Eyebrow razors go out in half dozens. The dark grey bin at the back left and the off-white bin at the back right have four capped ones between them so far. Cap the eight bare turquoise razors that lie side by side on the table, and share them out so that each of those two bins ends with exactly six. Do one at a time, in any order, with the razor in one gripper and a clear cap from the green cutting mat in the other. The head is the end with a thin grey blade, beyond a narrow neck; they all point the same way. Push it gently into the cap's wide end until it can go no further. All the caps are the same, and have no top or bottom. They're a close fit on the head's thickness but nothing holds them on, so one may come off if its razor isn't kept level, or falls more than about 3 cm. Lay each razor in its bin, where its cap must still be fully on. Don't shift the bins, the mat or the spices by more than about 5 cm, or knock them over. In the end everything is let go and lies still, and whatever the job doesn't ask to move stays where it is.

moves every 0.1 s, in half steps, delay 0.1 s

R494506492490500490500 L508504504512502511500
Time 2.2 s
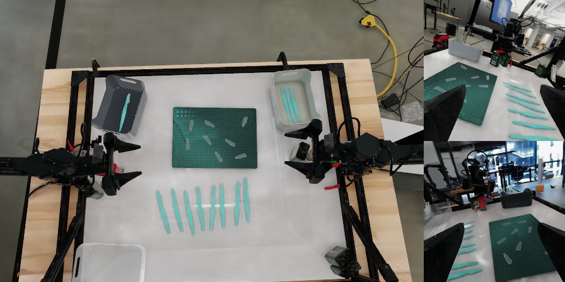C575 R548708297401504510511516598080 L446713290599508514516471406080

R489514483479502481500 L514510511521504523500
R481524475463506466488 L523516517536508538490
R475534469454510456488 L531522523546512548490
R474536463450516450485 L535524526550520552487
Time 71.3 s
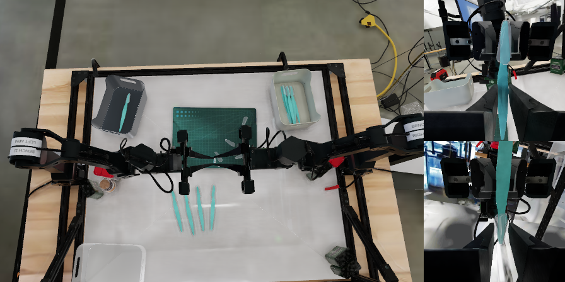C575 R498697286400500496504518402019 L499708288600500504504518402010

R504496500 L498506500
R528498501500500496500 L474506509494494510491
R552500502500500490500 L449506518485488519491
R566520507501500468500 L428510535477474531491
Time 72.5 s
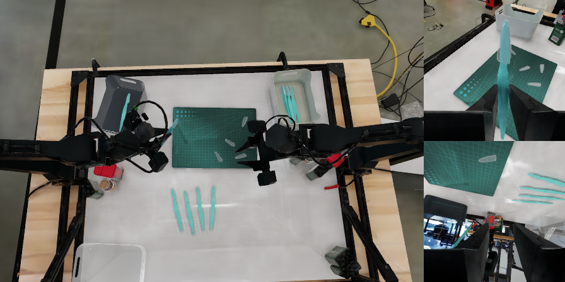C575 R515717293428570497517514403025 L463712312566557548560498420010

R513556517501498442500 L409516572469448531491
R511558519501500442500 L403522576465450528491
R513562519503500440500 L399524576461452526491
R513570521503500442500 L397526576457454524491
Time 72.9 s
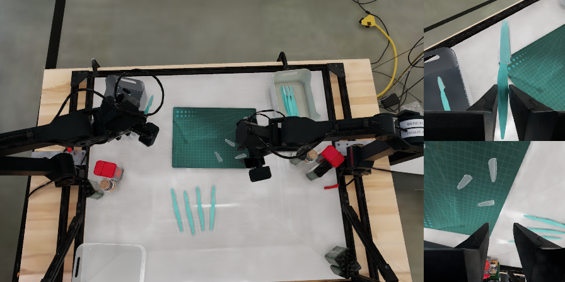C575 R517728297463593498522507403025 L444715327533579551585498448010

R513578521501498442500 L399530576453456524491
R509568518500500456500 L419552558449466522491
R507556512501500470500 L438574541447474522491
R502530504501500486500 L471602517447484518491
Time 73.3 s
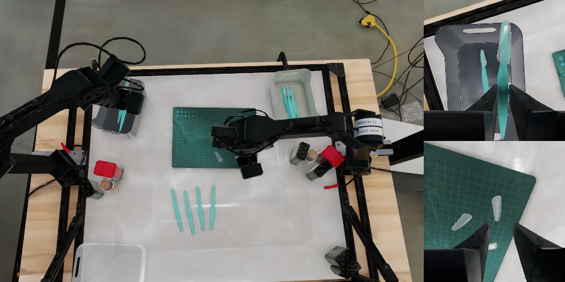C575 R520743300497600499524500403025 L426724340507596527597500474010

R500508504 L490620502447492514491
L500602496468498507491
L500578498488500501491
L500546500
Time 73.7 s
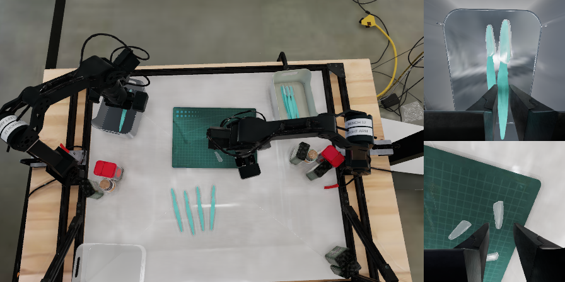C575 R520745301502600499524499403025 L423742341499600499598500480010

L500528500
L500514500
L498510498
L500504498
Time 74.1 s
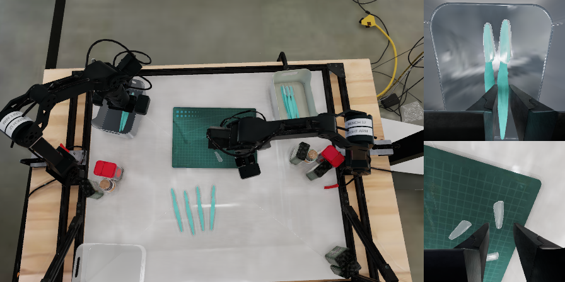C575 R520745301502600499524499403025 L423749341499600499598501479010

hold
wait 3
R504510502 L500500500500500500514
R508518502 L498502500500500502510
R510528502 L498500498500500502509
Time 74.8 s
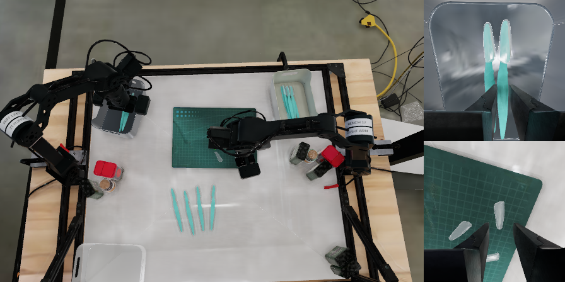C575 R520746301501600499524499403025 L423750341499600499598501479016

R506530502 L500496500
R502524502 L500468500
R502516500 L500442502
R502508500500500500493 L502404498
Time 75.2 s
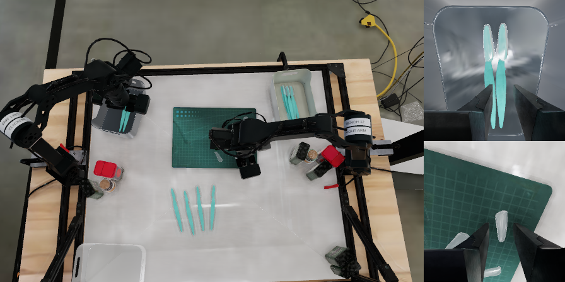C575 R521751301501600499524499403025 L423746341499600499598501479020

R502506500500500500493 L502378494
R502502500500500500478 L524404455500492500500
R502502500500500498481 L544446414500486500500
R500500500500498500489 L557484388500482500500
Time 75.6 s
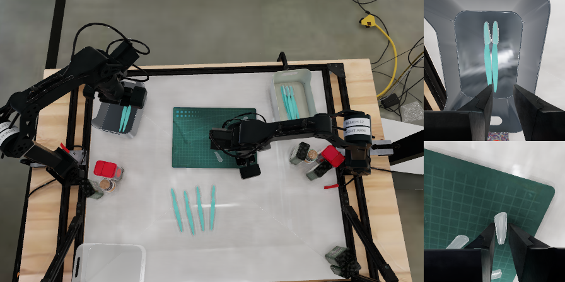C575 R521752302501600499524499403012 L425727338498600499598501480020

R502502500500500500489 L559502383500480500500
R500496498500500500489 L561512381500480500500
R502490500 L563512381500480500500
R500476500 L561510381500482500500
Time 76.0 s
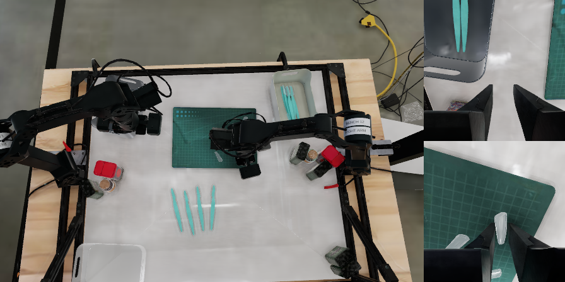C575 R521752302501600499524499403012 L439727312498600500600502495020

R500468500 L561510383500480500500
R498462500 L561510383500480500500
R500464500 L561512383500480500500
R500478500 L561522385500482500500
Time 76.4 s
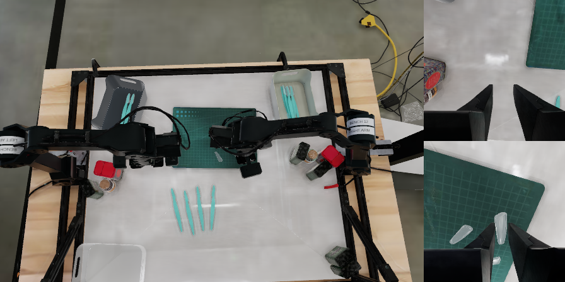C575 R521746302501600499524499403013 L451729288498600500600502508020

R500492500 L561534385500484500500
L557554392500486498500
L552568400500488500500
L539562428500490500500
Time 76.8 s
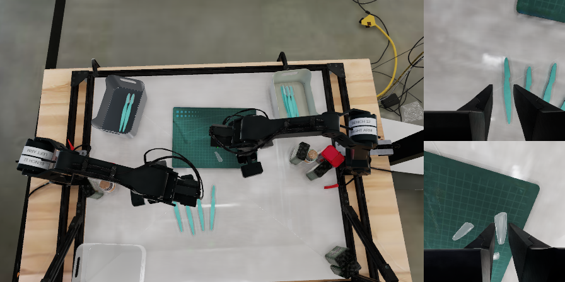C575 R521744302501600499524499403013 L463738266498600501598502518020

L528548451500494500500
L513526479
L504510492
hold
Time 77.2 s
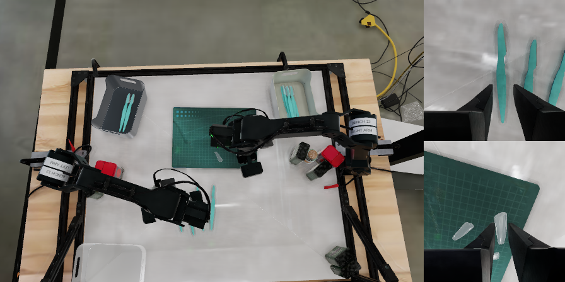C575 R521744302501600499524499403013 L468746257497600500598502522020

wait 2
L500510500
L500522500500496500500
L498532502
L500532502
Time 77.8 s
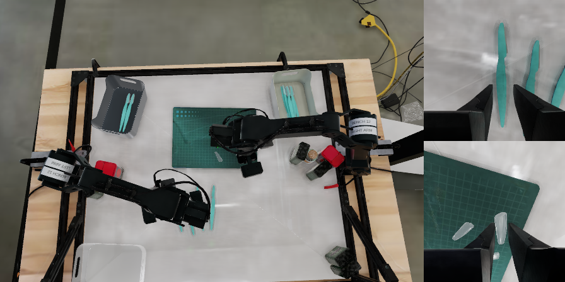C575 R521744302501600499524499403013 L468749257498600500597502523020

L500524502
L500516500
L500510500
L500506500
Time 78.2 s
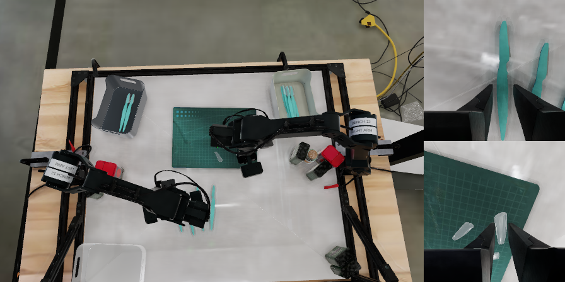C575 R521744302501600499524499403013 L468753257498600500597502524020

L498504502500500500480
L498504502500500500480
L496504500502500502490
L496504500502502502490
